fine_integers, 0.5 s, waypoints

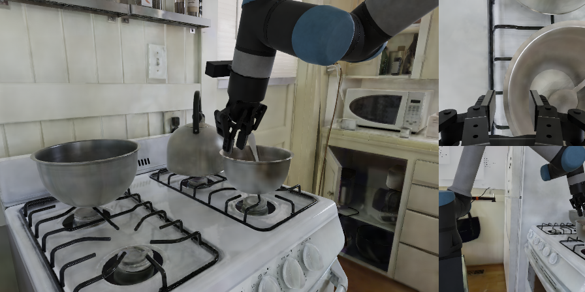R 644 -163 181, 27 -17 -95, -32 -94 7, 32. Camera 392 366 315, 47 -85 -23, -88 -48 0
64448,-16288,18109,29470,-4722,4527,3194

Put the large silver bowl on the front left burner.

83701,-11802,20531,31368,-7829,4333,3236
